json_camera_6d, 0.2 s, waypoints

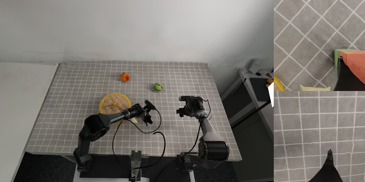R 318 155 975, 8 46 89, 100 -2 -9, 53. L 64 180 1042, 25 32 91, 67 62 -40, 28. Camera 1023, 3 -56 -83
{"right": {"position": [0.318, 0.155, 0.975], "rotation": [0.024, -0.890, 0.456, 0.996, -0.017, -0.086], "gripper": 0.053}, "left": {"position": [0.064, 0.180, 1.042], "rotation": [0.696, -0.715, 0.062, 0.673, 0.620, -0.403], "gripper": 0.028}}

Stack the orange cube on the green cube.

{"right": {"position": [0.318, 0.156, 0.975], "rotation": [0.024, -0.890, 0.456, 0.996, -0.017, -0.086], "gripper": 0.054}, "left": {"position": [0.063, 0.183, 1.047], "rotation": [0.698, -0.713, 0.070, 0.674, 0.620, -0.402], "gripper": 0.023}}
